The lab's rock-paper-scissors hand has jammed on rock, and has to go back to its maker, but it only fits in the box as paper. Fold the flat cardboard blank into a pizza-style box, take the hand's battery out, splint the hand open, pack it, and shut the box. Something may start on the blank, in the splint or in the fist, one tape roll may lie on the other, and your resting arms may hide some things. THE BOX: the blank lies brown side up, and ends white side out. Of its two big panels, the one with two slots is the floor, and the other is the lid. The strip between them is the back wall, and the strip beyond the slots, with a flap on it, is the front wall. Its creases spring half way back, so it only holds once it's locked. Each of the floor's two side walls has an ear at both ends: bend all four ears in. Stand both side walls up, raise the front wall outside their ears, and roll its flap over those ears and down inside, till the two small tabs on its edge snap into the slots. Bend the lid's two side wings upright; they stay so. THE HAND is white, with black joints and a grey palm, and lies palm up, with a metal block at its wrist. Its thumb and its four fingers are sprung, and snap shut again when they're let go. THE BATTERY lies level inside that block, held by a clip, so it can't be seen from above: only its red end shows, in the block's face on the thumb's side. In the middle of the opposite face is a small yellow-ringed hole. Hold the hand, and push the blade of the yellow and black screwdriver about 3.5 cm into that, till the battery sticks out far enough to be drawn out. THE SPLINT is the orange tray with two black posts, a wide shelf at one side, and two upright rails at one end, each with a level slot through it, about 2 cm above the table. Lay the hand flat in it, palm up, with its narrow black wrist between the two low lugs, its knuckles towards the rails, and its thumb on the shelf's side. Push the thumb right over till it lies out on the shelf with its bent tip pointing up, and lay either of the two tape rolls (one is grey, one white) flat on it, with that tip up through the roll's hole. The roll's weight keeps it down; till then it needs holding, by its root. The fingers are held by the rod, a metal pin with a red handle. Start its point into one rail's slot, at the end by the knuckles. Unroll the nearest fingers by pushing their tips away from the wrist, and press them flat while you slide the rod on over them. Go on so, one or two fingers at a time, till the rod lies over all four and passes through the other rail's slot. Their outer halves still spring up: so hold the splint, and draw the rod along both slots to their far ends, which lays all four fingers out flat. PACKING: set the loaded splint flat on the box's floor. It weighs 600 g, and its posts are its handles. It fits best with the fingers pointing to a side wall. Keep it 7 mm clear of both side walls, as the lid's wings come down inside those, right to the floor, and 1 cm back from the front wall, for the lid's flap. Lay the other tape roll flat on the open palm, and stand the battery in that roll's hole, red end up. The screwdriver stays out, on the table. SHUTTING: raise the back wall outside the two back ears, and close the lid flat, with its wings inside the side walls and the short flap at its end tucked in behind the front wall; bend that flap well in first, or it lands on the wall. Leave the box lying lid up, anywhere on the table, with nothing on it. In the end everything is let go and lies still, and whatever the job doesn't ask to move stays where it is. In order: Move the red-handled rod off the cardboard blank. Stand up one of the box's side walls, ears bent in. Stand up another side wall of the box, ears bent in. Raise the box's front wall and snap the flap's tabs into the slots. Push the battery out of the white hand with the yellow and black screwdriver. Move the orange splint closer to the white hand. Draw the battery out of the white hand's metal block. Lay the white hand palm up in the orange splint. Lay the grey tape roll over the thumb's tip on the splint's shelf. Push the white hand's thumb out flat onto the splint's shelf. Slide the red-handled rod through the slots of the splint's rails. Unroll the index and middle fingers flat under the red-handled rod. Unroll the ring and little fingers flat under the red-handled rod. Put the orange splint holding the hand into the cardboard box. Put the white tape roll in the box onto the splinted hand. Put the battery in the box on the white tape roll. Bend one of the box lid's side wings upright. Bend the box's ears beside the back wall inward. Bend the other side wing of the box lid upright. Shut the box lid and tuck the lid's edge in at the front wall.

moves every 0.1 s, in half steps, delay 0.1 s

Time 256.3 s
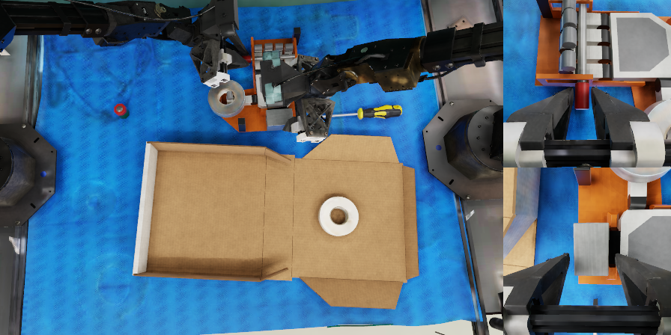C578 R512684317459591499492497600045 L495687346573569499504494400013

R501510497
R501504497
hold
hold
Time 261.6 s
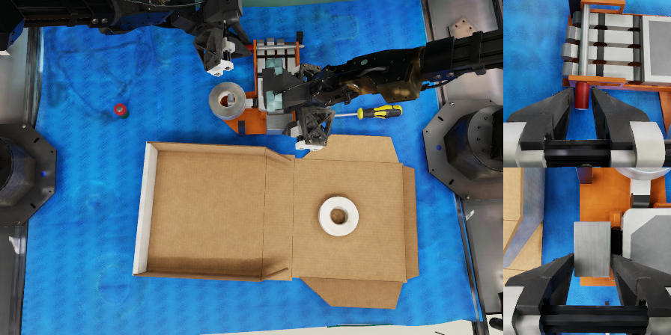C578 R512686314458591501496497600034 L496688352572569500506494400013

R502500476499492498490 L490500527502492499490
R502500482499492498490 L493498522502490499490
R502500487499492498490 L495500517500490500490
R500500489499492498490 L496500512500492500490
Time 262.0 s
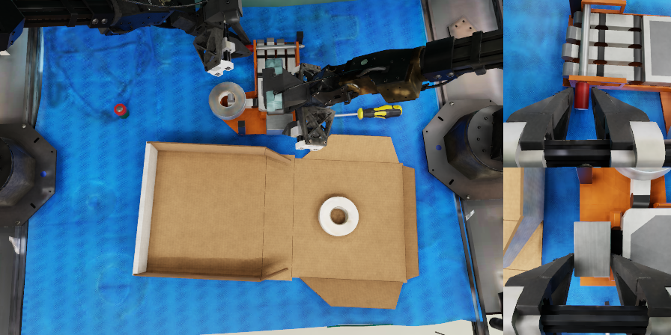C578 R512686314458591501496497600034 L497688352572569501506495400013

R499500492499492498490 L496500512499492498490
R499500490500492500490 L496500512500492500490
R500500489500492500490 L498500511500494500539
R499500490502494499490 L497498510500494500539
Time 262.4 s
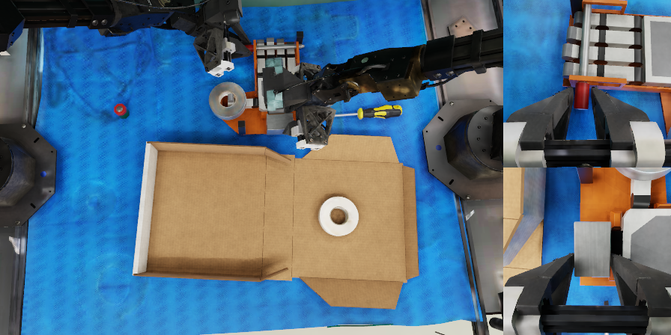C578 R513686314458591500494498600034 L497688352573569502507495400017

R499500492 L498500507500496500530
R499500496 L499500504500498500510
R499500496 L498500501
R498500501 L500498500
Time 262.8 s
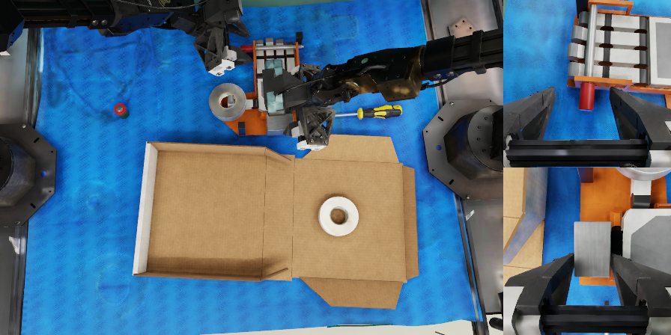C578 R513686314458591500494497600034 L496688353572569503509495401051

R498500501499496498514
R498500501499496498512
R498500501500498500510
R495498504
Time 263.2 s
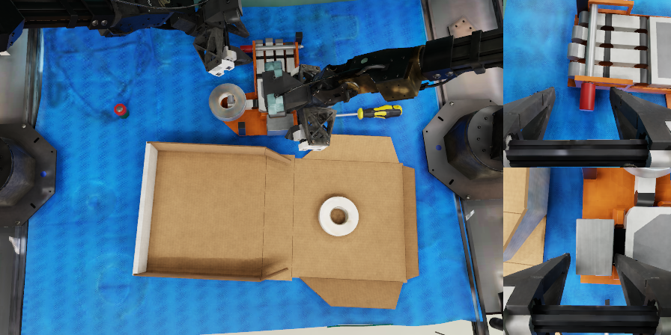C578 R513686314460591499491497600044 L496688353572569503509495401051

R493496505
R495498504
R495498504
R495498504
R495498504
R495498504
R495498504
R495496504
R497498503
R497498503
R497498503
R497498503
R497498503
R497498503
R496496501
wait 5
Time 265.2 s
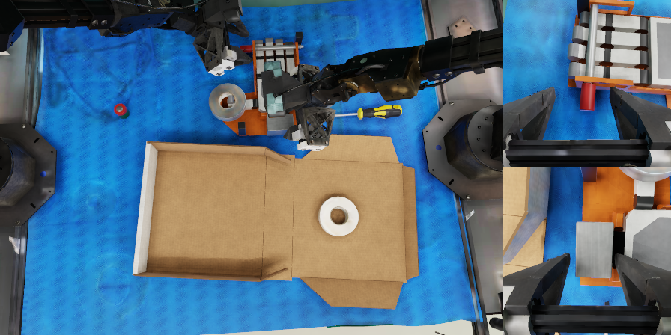C578 R513686314459591499491497600044 L496688353572569503510495401051

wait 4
R509480501 L483482500
R518460502 L465466498
R523444505500498500500 L454452497
R529442509 L451454498
R536452519501488497500 L455460493502508506500
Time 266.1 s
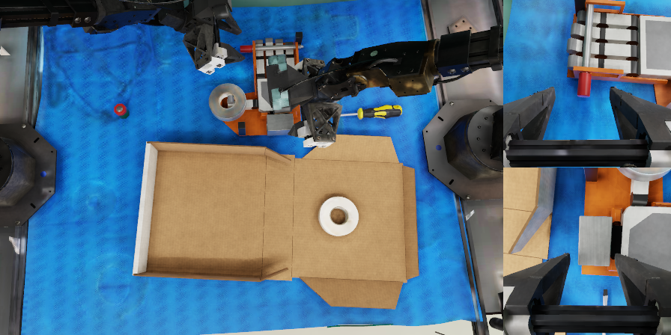C578 R515680314459591498490497599044 L491682351573569503509495401051

R541458526502480495500 L462468484504518511500
R549468538504470492500 L469478477506530517500
R551472541503464490500 L473482471507538521500
R550472546501460491500 L477480472508540523500
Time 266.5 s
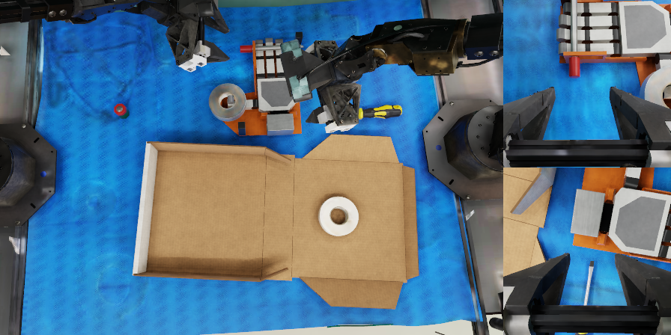C578 R522673318463593495474495597044 L485676347567574495497496400051

R550474546501460491500 L481476475510540522500
R548474545502460493500 L482474474511540519500
R546474545502460493500 L485476471511540519500
R541478545503458490500 L489476468509542520500
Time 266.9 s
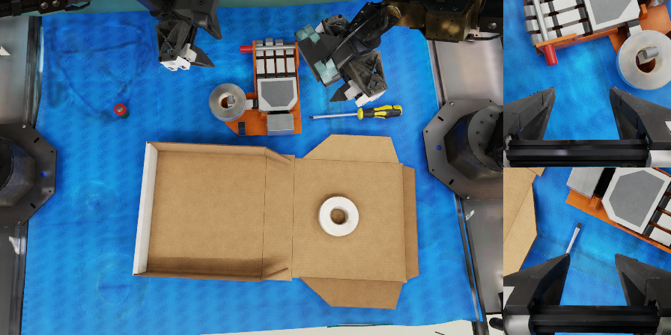C578 R531670325471595488449495586044 L480673343554582484473499404051

R534480547506458492500 L488474466509542520500
R522488545506458492490 L490476467509542520500
R512494545506458492490 L490478467509542520500
R501500544507458491493 L497480467511542519500
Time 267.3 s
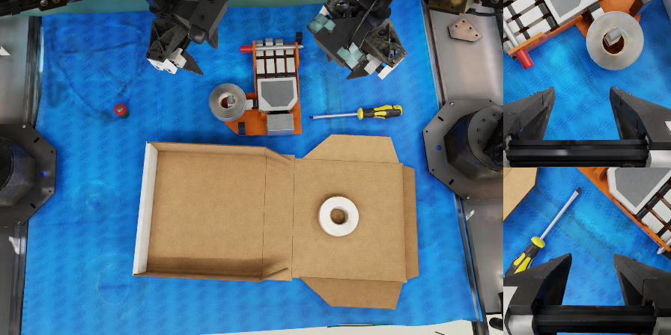C578 R536667332479597486427494569038 L477669337538589476451498413051

R493502545509458490500 L501484466512542517500
R479508543510458492500 L509488465514544514482
R471512544511458494500 L514494463514544514482
R465514544511458494500 L523502462513544512490
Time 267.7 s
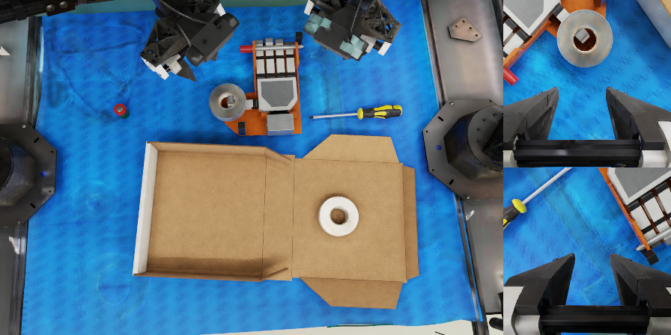C578 R535667339487599488412494546035 L476665331522594475431497428039

R464514542511458494500 L526512461513544512500
R461514539511458494500 L535518460515542512500
R458514538511456494500 L541518460516542509500
R458512536511456494500 L541520460516542509500
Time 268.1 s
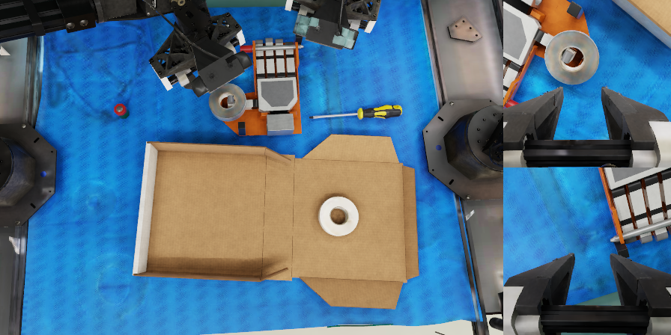C578 R529670348493600494403494522035 L480665325510597479415498448034

R458512536511456494500 L543520459515544507500
R470530528509466495500 L541522460515542507500
R479544518505476496500 L541522460513540508500
R487534507503488497500 L529516475511526507500
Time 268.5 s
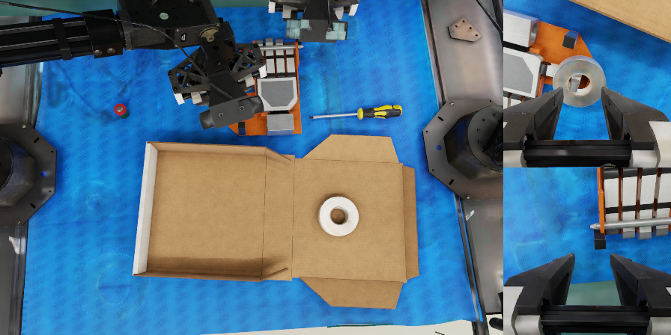C578 R524675354497600498400497499035 L487667318502599487404498471034

R494516500502494499500 L527516475511526507500
R496502495 L528516477510526505500
R497500492 L528516477510526505500
R499500492 L522522479508518504500
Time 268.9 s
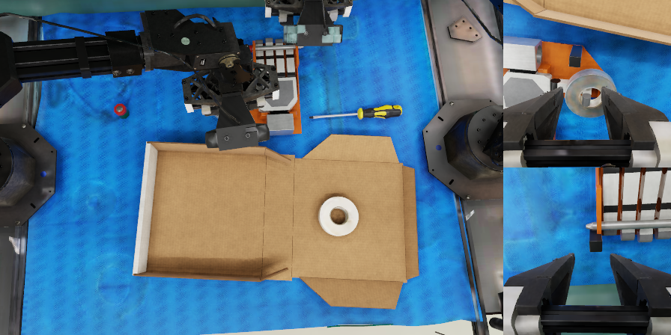C578 R523678355497600500400497497035 L491669314497600494401496486034

R499500492 L515526488505512502500
R499500492 L511528496503508501500
R501500496 L509526497503506501500
L509528495
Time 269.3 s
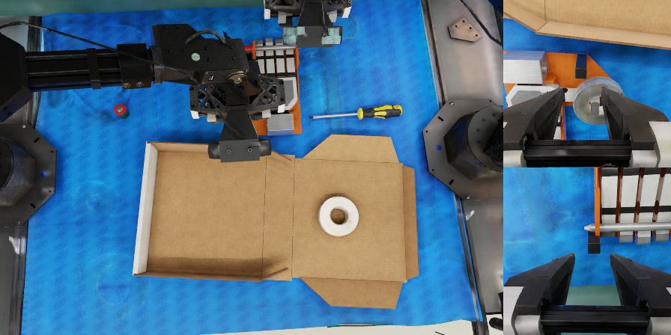C578 R523678354497600500400497496035 L494671312496600497400496492034

L507530491501506504500
L506530494501506504500
L504524494
L503518497
